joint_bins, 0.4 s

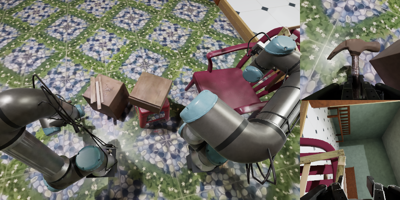R joints 40 -103 104 -3 92 -84, 456 -665 740, 61 -79 3, -11 -4 99, 51. L joints 118 -71 141 -177 -99 -186, 350 593 234, 32 -1 -95, 50 -85 18, 15. Camera -114 32 1247, 47 -3 -88, -4 -100 1

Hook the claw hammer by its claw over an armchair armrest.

128 128 128 128 128 128 149 117 95 137 134 103 125 0
